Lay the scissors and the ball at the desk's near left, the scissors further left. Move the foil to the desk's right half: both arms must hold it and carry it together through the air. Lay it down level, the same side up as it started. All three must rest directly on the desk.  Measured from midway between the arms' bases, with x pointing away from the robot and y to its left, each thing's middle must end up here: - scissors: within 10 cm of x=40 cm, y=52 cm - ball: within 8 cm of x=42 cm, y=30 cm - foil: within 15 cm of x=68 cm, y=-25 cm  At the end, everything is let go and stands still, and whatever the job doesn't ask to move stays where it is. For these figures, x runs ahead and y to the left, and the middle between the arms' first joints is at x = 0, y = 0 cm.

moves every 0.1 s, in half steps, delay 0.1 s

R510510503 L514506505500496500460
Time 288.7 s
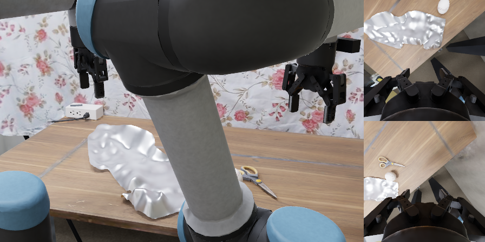C520 R569580469500600499556499417085 L447576502500600503555502417085

R520522503500502500500 L528512510500490500460
R534540506500504500500 L563530522500476500460
R542552506500506500500 L590544529498468500475
R546560507500508502500 L616558537498458500490
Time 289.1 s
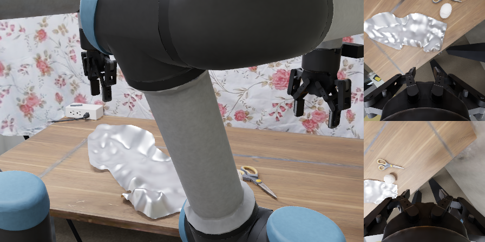C520 R573584470501600499554499416085 L454579505501600503563502422047

R546560507500508502500 L626562539498456500500
R546560507500506502500 L632564542498452500500
R548560507500506500500 L632564542498452500500
R546560505500506502500 L632564542498452500500
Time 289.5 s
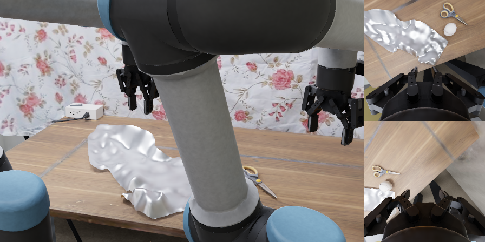C520 R583595472501600500550500414085 L480591513500600502585501447042

R546560505500508502500 L632562542498454500500
R538552504 L632562544498454500500
R530544504 L632562544498452500500
R512524501 L632562542498452502500
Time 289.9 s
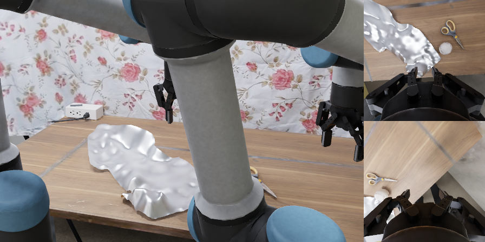C520 R590603474500600500547500412085 L501601520500600501596500471042

R504514498 L632562542498452502500
R496506496 L632564542498454500500
R498504496 L632564542500452500500
R496504498 L630568541498450500500
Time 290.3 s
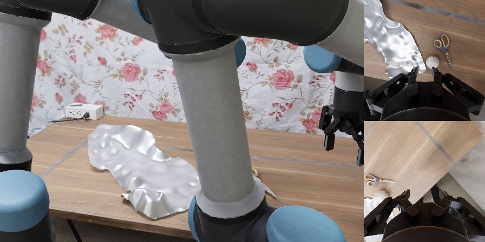C520 R591605474500600500547500412085 L526612528500600501600500501042

R498504498 L628570539498448500500
R498504498 L608578534498460500500
R498504498 L591582527500470500500
R498504498 L555594515500486502500
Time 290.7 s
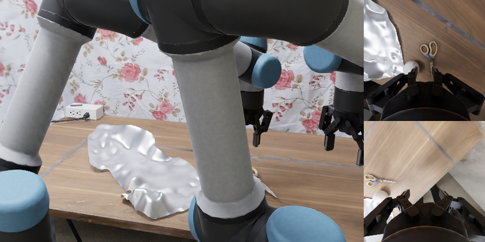C520 R591605474500600500547500412085 L548625536500600500595500530042

R498504498 L534602508
L514586501
L506564500
L500534496
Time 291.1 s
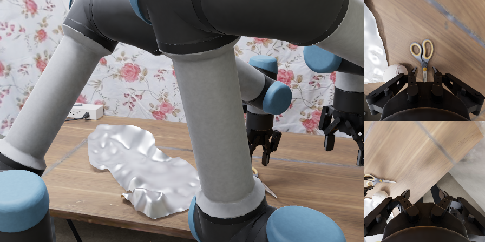C520 R591605474500600500547500412085 L554640538500600500594500534042

L498520496
L496508496
L496508496
L496506496
L496506496
L496504498
